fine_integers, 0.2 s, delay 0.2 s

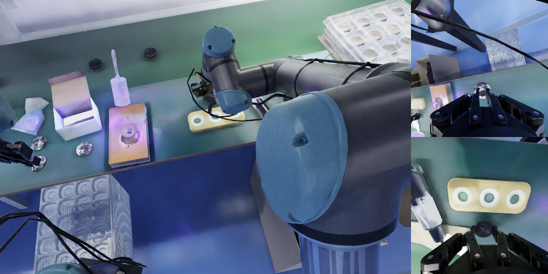R 623 116 24, 27 11 -96, -39 92 0, 49. L 295 576 78, 10 -34 -93, -9 93 -35, 20. Camera 40 29 751, 49 10 -86, 13 -99 -4
62272,11558,2413,-5639,27943,809,4857,29527,57563,7837,-1594,30070,-5399,2009

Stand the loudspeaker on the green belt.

62428,11589,4153,-5635,27942,810,901,29975,56255,8301,-1522,29984,-6028,3
